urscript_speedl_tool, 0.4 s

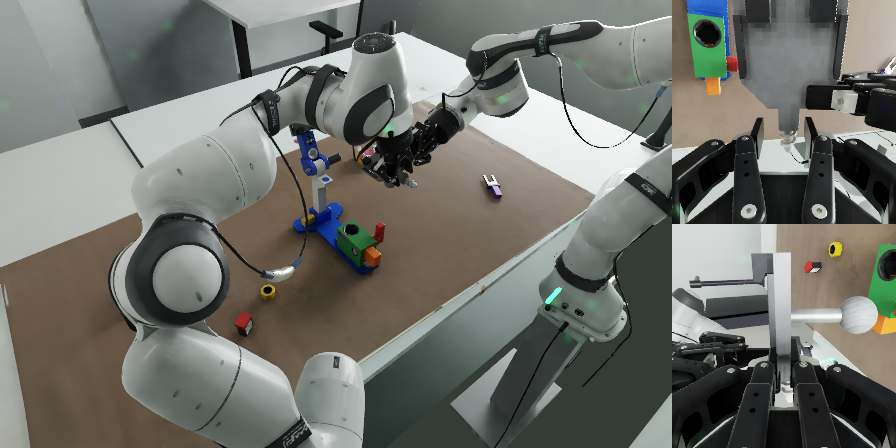R 157 580 787, -71 34 -61, 26 94 22, 11. L 151 578 741, 26 94 21, 71 -34 62, 42. Camera 868, 0 70 71, 100 0 0

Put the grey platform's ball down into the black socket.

speedl(in_tool([0.000, 0.000, 0.000, 0.00, 0.00, 0.00]), a=5) # right
rq_move(255) # right
speedl(in_tool([-0.001, -0.001, 0.022, 0.01, 0.00, 0.01]), a=5) # left
rq_move(131) # left
